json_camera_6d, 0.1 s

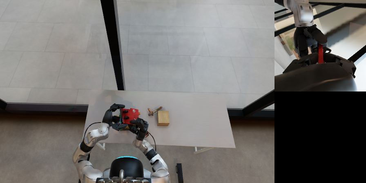R -37 163 871, -80 -55 -25, 56 -53 -64, 9, tips -19 82 125, -19 96 121, -51 43 53. L -65 121 864, 98 -20 3, -19 -84 50, 92, tips 23 22 126, 24 125 126, 47 33 51. Camera 1110, 2 -45 -89
{"right": {"position": [-0.037, 0.163, 0.871], "rotation": [-0.221, 0.649, -0.728, 0.561, -0.526, -0.639], "gripper": 0.009, "thumb": [-0.019, 0.082, 0.125], "index": [-0.019, 0.096, 0.121], "middle": [-0.051, 0.043, 0.053]}, "left": {"position": [-0.065, 0.121, 0.864], "rotation": [0.074, 0.500, 0.863, -0.188, -0.843, 0.504], "gripper": 0.092, "thumb": [0.023, 0.022, 0.126], "index": [0.024, 0.125, 0.126], "middle": [0.047, 0.033, 0.051]}}

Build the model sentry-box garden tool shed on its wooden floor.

{"right": {"position": [-0.037, 0.163, 0.871], "rotation": [-0.221, 0.649, -0.728, 0.561, -0.526, -0.640], "gripper": 0.000, "thumb": [-0.019, 0.082, 0.125], "index": [-0.019, 0.096, 0.121], "middle": [-0.051, 0.043, 0.053]}, "left": {"position": [-0.065, 0.121, 0.864], "rotation": [0.074, 0.500, 0.863, -0.188, -0.843, 0.505], "gripper": 0.094, "thumb": [0.023, 0.022, 0.126], "index": [0.024, 0.125, 0.126], "middle": [0.047, 0.033, 0.051]}}
